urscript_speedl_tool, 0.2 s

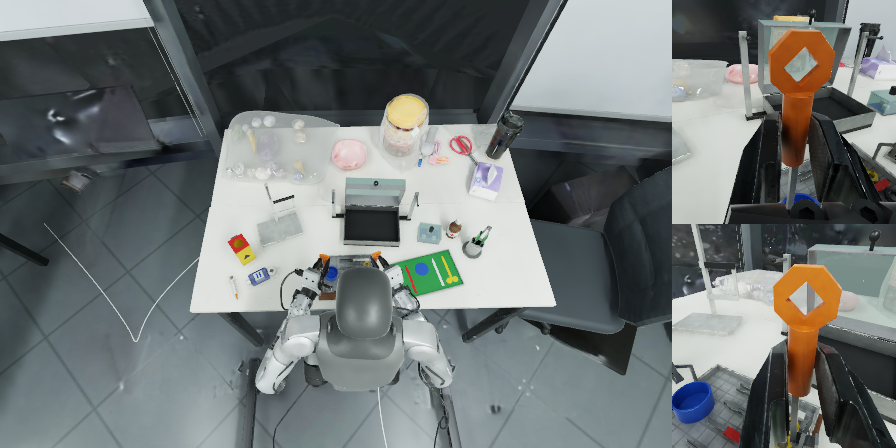R 112 1016 431, -47 -1 88, 88 -2 47, 15. L -41 1017 424, 40 -2 91, 91 0 -40, 15. Camera 1160, -1 88 48, 100 1 0

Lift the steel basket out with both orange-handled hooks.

speedl(in_tool([-0.005, 0.000, -0.002, -0.01, 0.01, 0.00]), a=5) # right
rq_move(255) # right
speedl(in_tool([-0.005, -0.002, 0.001, 0.00, 0.00, 0.00]), a=5) # left
rq_move(255) # left
